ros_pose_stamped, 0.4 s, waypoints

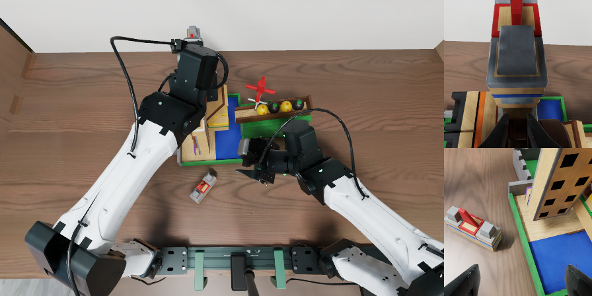R 260 -8 165, 23 79 -57, 97 -22 9, 59. L 432 109 304, 81 5 -59, 6 -100 0, 13. Camera 60 37 806, 34 2 -94, 0 -100 -2
right_pose: {position: {x: 0.2598, y: -0.0076, z: 0.1650}, orientation: {x: -0.679, y: -0.570, z: -0.386, w: 0.255}}
right_gripper: {position: 0.0592}
left_pose: {position: {x: 0.4321, y: 0.1086, z: 0.3037}, orientation: {x: -0.892, y: -0.025, z: -0.452, w: 0.015}}
left_gripper: {position: 0.0133}

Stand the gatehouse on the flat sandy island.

right_pose: {position: {x: 0.2598, y: -0.0076, z: 0.1649}, orientation: {x: -0.679, y: -0.570, z: -0.386, w: 0.255}}
right_gripper: {position: 0.0602}
left_pose: {position: {x: 0.4324, y: 0.1106, z: 0.2860}, orientation: {x: -0.893, y: -0.025, z: -0.450, w: 0.015}}
left_gripper: {position: 0.0000}
